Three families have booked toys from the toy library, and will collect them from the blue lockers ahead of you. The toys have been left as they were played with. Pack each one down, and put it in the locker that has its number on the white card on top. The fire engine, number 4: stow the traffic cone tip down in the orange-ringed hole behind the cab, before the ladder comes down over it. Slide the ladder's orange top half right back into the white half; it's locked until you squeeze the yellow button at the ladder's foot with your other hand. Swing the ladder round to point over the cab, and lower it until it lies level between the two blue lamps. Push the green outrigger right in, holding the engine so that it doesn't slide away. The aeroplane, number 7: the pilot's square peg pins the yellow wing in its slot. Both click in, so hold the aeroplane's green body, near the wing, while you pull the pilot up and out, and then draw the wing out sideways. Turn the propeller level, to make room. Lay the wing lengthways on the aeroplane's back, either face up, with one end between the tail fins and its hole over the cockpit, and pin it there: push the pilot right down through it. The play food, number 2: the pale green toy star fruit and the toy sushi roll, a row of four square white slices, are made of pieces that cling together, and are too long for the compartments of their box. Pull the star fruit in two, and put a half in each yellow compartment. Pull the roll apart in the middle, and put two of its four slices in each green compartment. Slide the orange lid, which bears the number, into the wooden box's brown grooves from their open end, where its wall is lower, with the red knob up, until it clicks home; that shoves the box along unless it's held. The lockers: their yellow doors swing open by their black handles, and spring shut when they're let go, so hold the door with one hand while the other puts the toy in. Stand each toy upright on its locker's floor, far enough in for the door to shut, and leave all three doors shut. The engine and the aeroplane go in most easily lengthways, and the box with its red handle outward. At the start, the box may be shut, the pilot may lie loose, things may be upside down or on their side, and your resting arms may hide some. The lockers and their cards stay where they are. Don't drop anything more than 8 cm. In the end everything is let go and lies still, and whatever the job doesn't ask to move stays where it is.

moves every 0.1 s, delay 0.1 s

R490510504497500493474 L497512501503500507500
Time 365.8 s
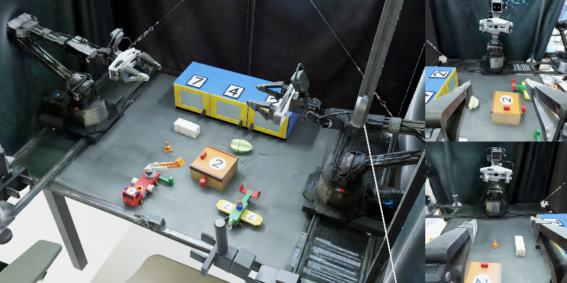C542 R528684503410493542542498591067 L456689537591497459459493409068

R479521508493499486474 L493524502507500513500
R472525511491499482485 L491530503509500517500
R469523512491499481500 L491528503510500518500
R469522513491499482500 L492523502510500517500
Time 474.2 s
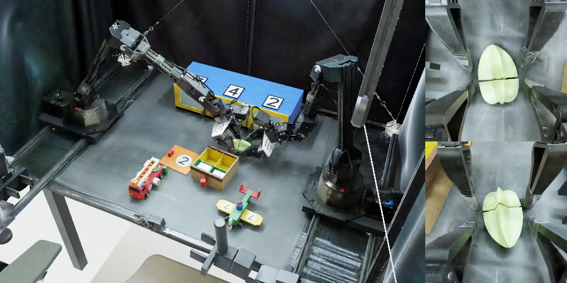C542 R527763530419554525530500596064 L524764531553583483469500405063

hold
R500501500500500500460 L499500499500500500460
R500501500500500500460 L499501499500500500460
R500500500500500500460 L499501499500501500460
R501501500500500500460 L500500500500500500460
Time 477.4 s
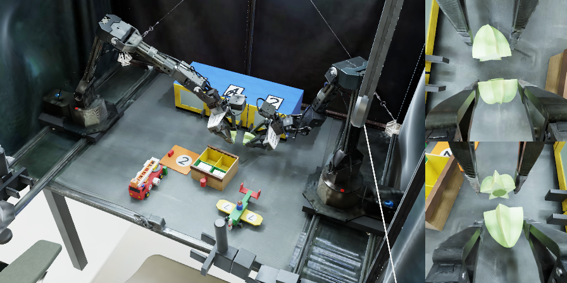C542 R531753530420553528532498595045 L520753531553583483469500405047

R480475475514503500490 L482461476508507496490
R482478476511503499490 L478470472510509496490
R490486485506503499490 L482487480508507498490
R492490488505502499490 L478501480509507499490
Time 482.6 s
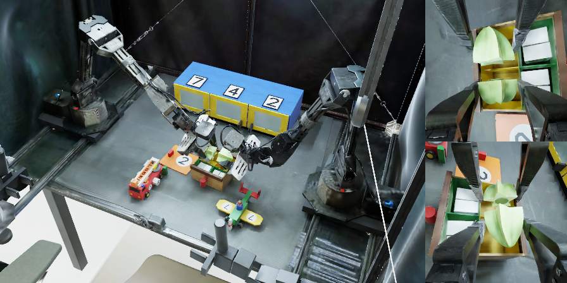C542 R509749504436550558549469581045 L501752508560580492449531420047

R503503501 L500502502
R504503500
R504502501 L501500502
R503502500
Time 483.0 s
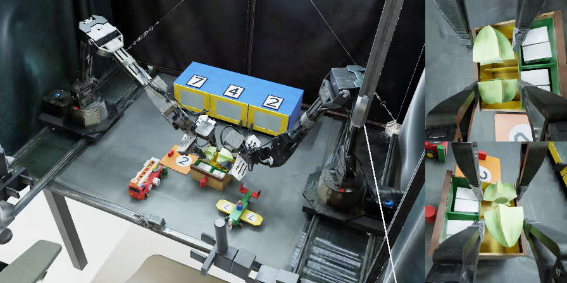C542 R509749504436550558549469582045 L501752508560580492449531420047

R502501500
hold
hold
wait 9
R500500500501500500514 L500500500500500499514
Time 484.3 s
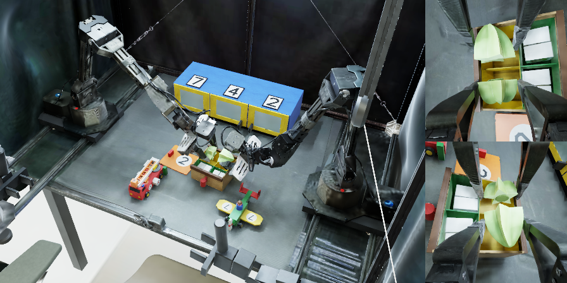C542 R510749504436551558549469582045 L501752509560580492449530419047

R500500501501500500508 L500500500500500499508
R499500500500500500506 L500500499500500499506
L498501499
L498501500
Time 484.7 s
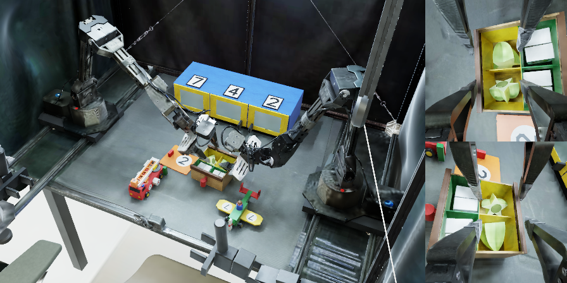C542 R509749504436550558549468581053 L502752509561579493450531419055

L498502499
hold
hold
hold
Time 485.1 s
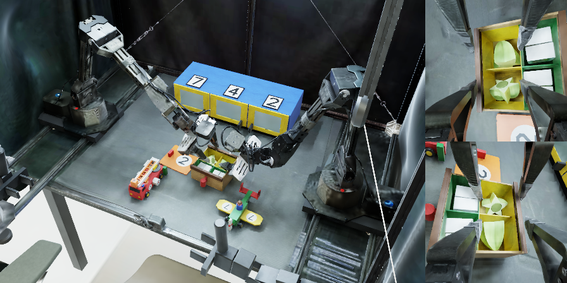C542 R509749504436550558549468581053 L502752509561579493450531419055

hold
hold
hold
L500499498
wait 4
R501491498 L497487501
R503484497 L493475502500500501500
R505478495 L481474507498499504500
R505475495 L470481511497499508500
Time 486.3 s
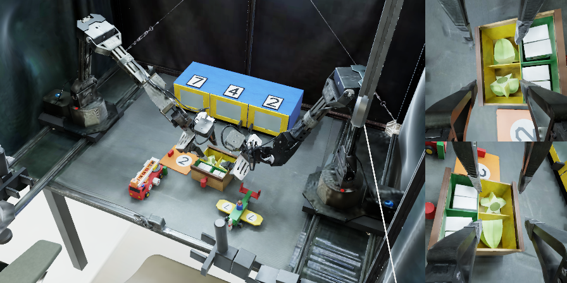C542 R511747503437551558548467581053 L500749510559580493449530419055

R502481496 L463492514496498511500
R501490499 L462500517495498512500
R500495500 L464505518496497512500
R500495500 L465505520496497511485
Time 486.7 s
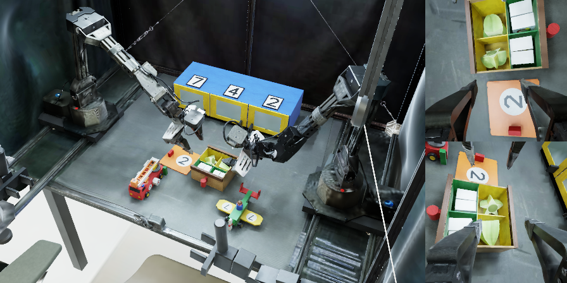C542 R512743502437552558548468581053 L487746513549587490446521418055

R499495500 L464506520496497512485
R499495500 L465506519496498512492
R500496500 L468507518497497511500
R500498500 L472507516497497509500
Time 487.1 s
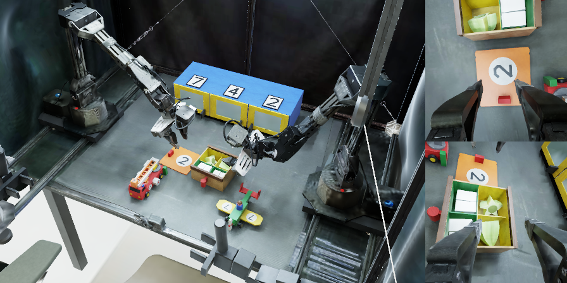C542 R512742502436551558549468581053 L474748519537592487446509416040

L477507514498498508500
L482506512498498507500
L487505510499499505500
L492507507499499503500
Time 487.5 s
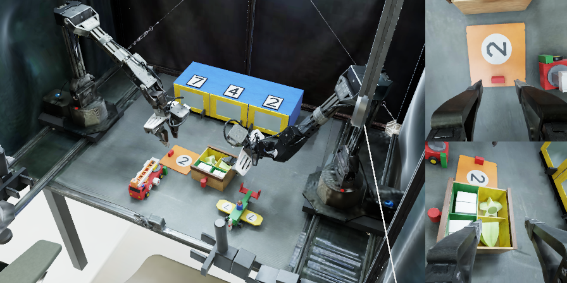C542 R511742502436551558549468581053 L466750522529595485447503415040

L496509506
L500509505
L500511504
L500513505500499502500
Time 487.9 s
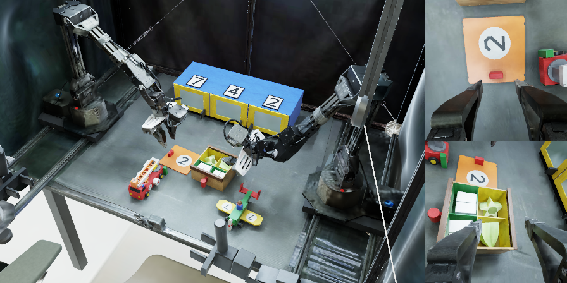C542 R511742502436550558549468581053 L464752523528595484447501415040

L499513504
L500510504
L500508505
L500506504
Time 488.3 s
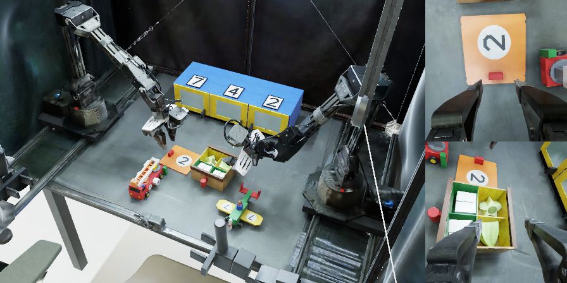C542 R512742502436551558549468581053 L464754523527595483448500415040

L501505504
L500505504
L500505505
L500503504
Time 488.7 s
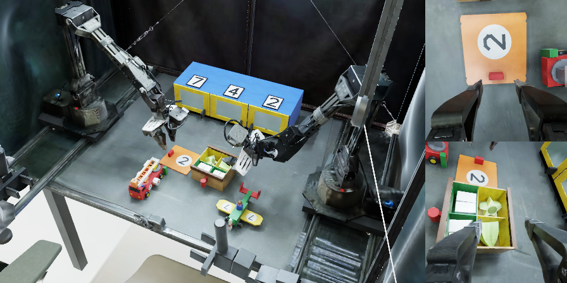C542 R512742502436551558549468581053 L464755523527595484448500415040

L501502502
hold
hold
hold
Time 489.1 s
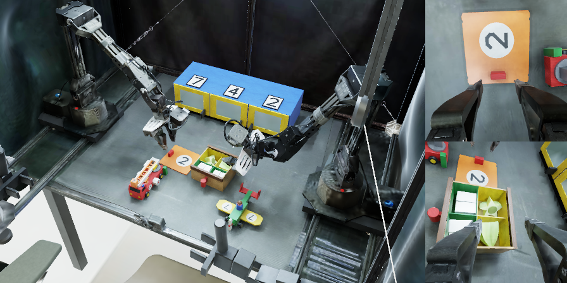C542 R512742502436551558549468581053 L464756524526595484448500415040

hold
L501508499
L501514499
L500517499
L501513498501500500500
L500511499
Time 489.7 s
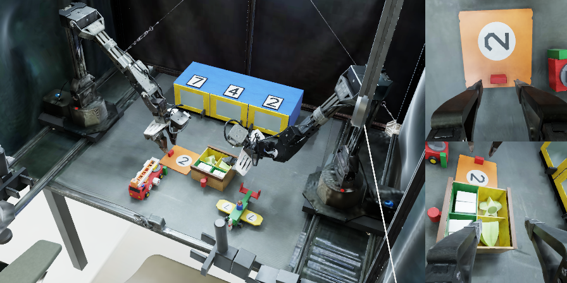C542 R512742502436551558549468581053 L464760524526595484448500415040

L500509499
L500509498
L500508498
L499509498
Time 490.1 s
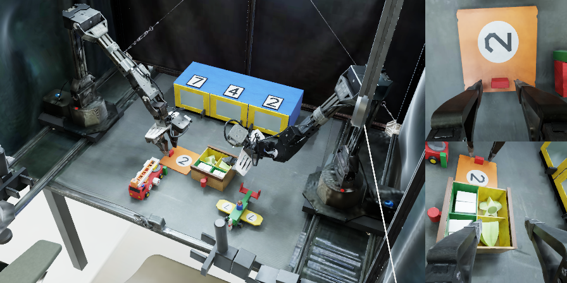C542 R512742502436551558549468581053 L465763524526595485448501415040

L499508499
L499505498
L499502499
L498500498
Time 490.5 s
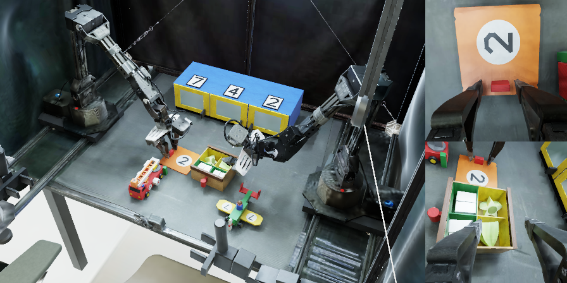C542 R512742502436551558549468581053 L465766524526595485448501415040

hold
hold
L499500498
hold
hold
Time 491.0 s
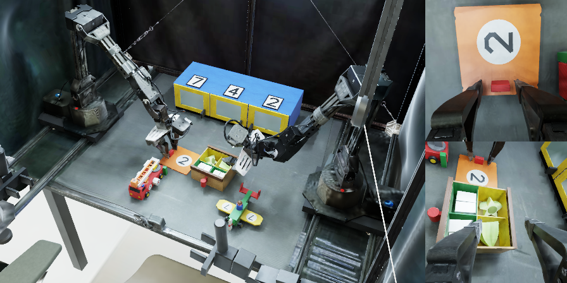C542 R512742502436551558549468581053 L465766524526595485448501415040

L499500499500501500460
L500499499500501500460
L500500500500500500474
L500500500500500500477
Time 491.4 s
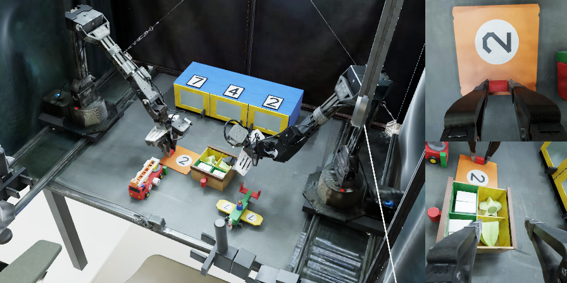C542 R512742502436551558549468581053 L465766523526595485448501415024

L500500500500500500477
L500500500500501500477
hold
hold
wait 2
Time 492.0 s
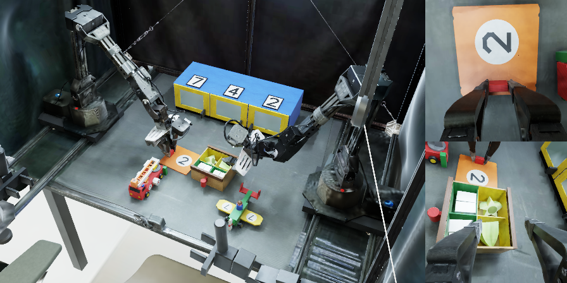C542 R512742502436551558549468581053 L465766523526595485447501415024

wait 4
R502501498502494502460 L498485502
R506503496504487504460 L495471504
R506503496504488503462 L497470503
R508502497503487504481 L499470504
